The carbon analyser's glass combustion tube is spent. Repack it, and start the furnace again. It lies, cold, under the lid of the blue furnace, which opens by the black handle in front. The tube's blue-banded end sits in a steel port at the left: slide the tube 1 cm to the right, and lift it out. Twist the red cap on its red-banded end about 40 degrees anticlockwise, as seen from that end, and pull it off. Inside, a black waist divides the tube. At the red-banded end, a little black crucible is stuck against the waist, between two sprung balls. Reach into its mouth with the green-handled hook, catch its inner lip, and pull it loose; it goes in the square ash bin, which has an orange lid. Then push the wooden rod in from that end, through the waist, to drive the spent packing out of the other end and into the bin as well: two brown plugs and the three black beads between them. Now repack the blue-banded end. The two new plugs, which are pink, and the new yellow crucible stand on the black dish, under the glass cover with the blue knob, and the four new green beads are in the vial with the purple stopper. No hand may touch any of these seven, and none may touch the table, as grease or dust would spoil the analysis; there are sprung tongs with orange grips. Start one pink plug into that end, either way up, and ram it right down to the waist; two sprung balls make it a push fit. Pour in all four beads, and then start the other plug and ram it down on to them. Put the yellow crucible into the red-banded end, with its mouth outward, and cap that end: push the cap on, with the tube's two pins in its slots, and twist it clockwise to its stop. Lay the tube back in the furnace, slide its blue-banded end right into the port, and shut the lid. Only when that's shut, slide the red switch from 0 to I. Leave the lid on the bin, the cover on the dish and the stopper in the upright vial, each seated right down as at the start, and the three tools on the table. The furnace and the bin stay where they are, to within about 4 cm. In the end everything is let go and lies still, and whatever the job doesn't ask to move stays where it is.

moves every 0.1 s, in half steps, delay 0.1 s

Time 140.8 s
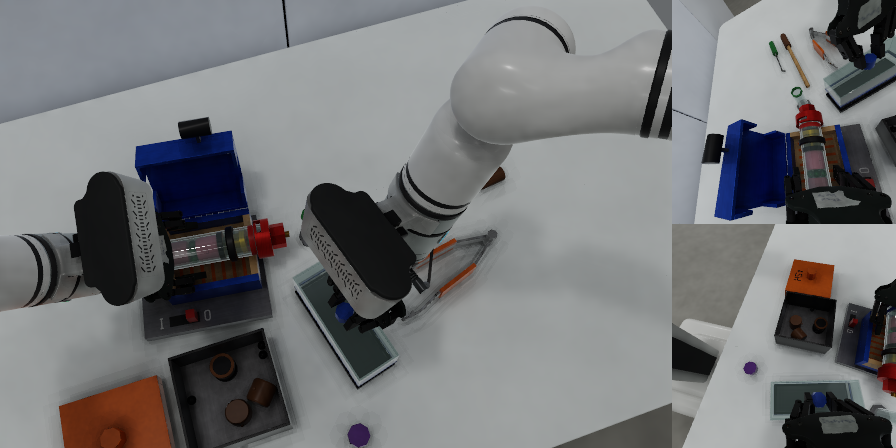C566 R501653292469593480446500584018e573559289 L460656311537584540518536408044e430570227

R501520498 L482444486494482500507
R501518498 L482426491488464497507
R500510500500502500519 L500430515490446494505
R500504500500502500519 L517446533487426490500
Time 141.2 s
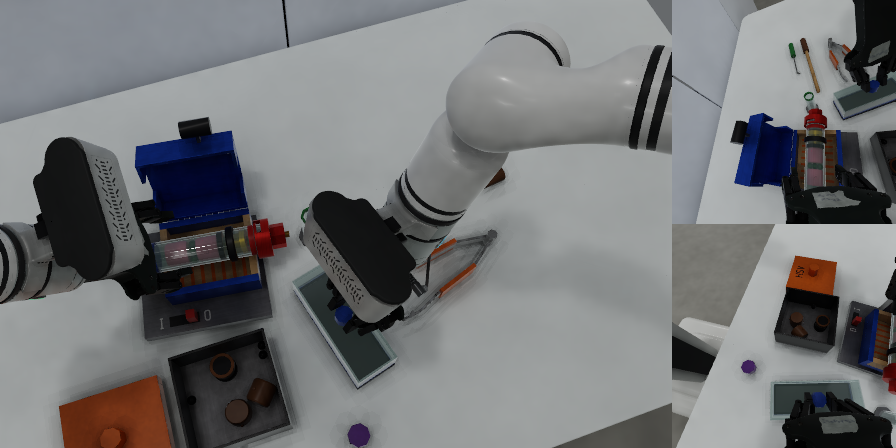C566 R501656292468593480445500584020e572560288 L457645309531585542540528413050e424566224

R502502501500500500515 L530450544489422489500
L532450550492420488500
L528460559497422486500
L523470565502422484500
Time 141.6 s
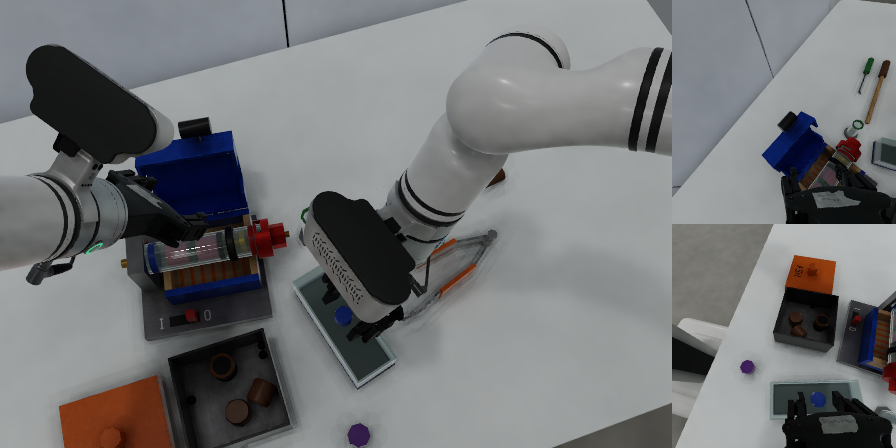C566 R501656292468593480445499584036e572561288 L459636318511587547586515452051e428565230

L520476568505422483500
L520480568505422483500
L519484553506442485500
L518488535506464491500e555504529
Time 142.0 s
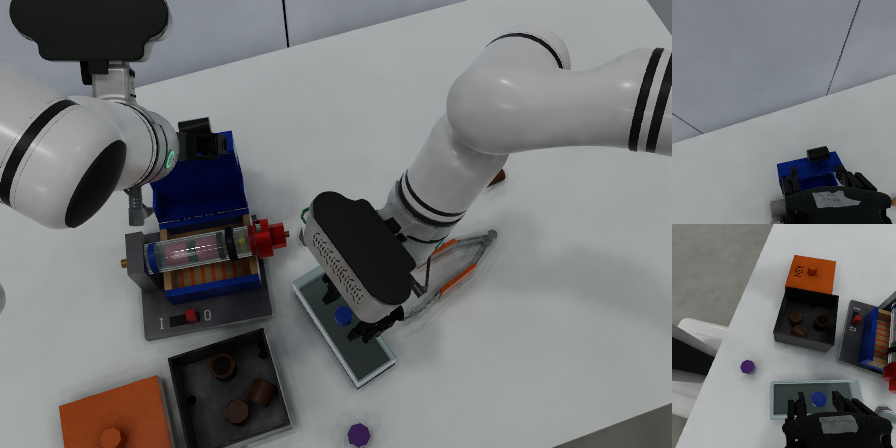C566 R501656292468593480445499584036e572561288 L461631331493585551600503509051e441566241

L508496516503482497500e532506513
L509500506
hold
hold
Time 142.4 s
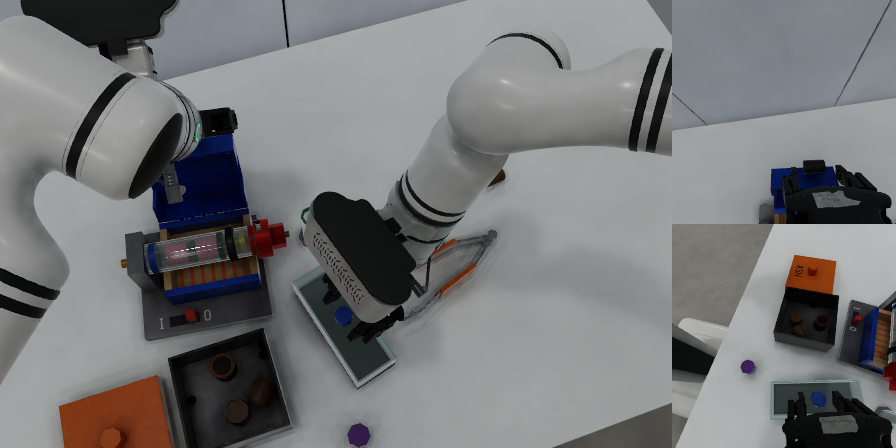C566 R501656292468593480445499584036e572560288 L462630334489585552598500521051e447567244

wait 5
R498480499 L500518511
R498458499 L498538521
R505456465501510503506 L500536517
R516466429500520504506 L500524511
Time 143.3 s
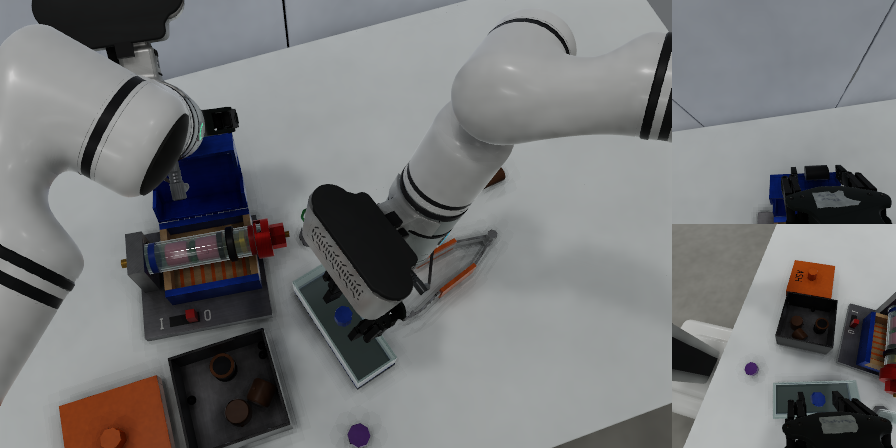C566 R501652291468593481448500585037e575559289 L462634337489585552598500521051e449567245

R526484392498520506500 L502510505500502500470
R525494385498524506500 L502504501498502499470
R519524393497520507500 L503502499498500499480
R513550408497514507500 L501502498500500500490
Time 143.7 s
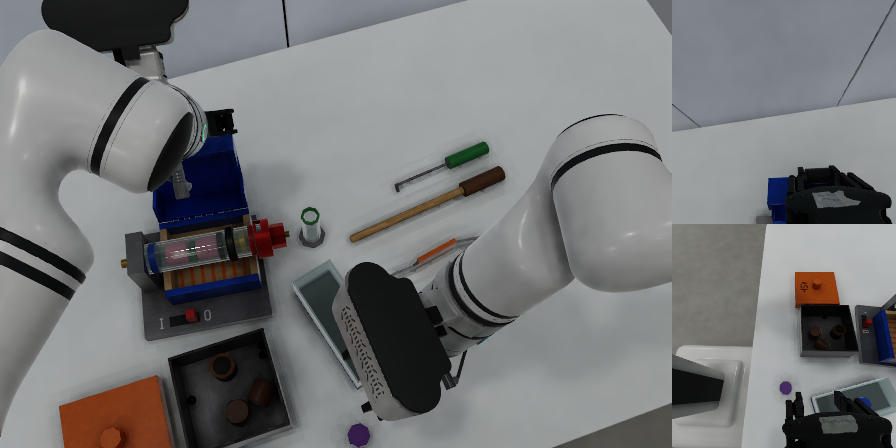C566 R505650272462592487466500594042e587560288 L462637338489585552598500520032e450567246

R508556447498508504500 L500502500500500500490
R502546479 L500502500500500500490
R499526502 L502492479
R500510500 L503482460
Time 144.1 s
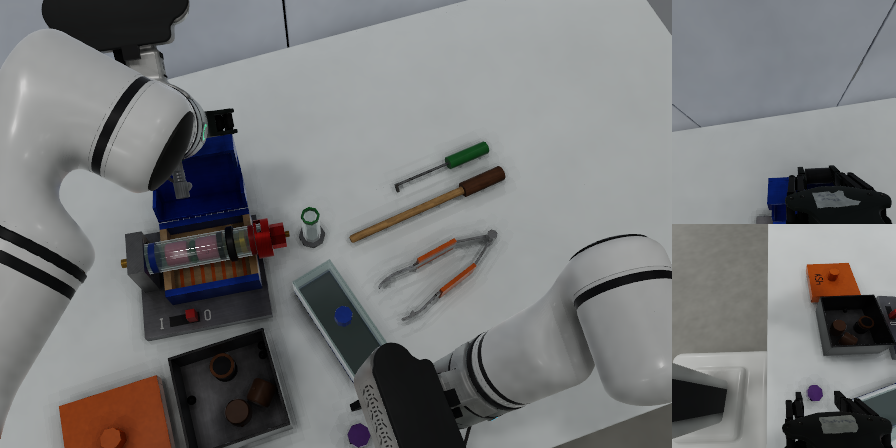C566 R507660263460591488471500596042e591568283 L462636338489585552598500520032e449567245

R496500500 L507480440
L511482429e463520463
L514494422e469524459
L515504420
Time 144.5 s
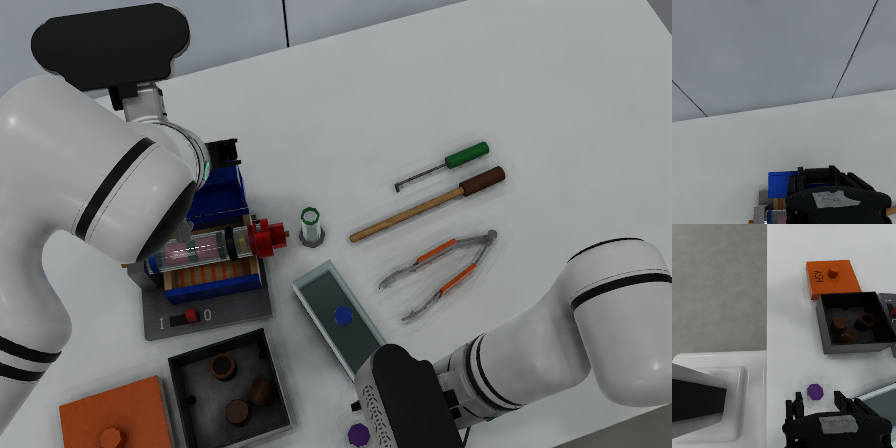C566 R507660263460591488471500596042e591569282 L464633326489585552598500520032e444571239

L514518422
L514528424
L513540430
L514548432
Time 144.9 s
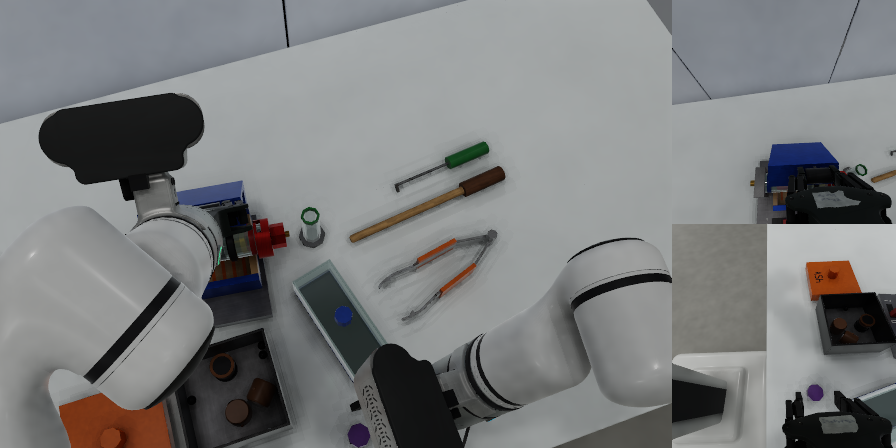C566 R507660263459591488471500596042e591569282 L467636311489584553598500520032e441578229

L513562442
L510570450
L506556470
L503542482
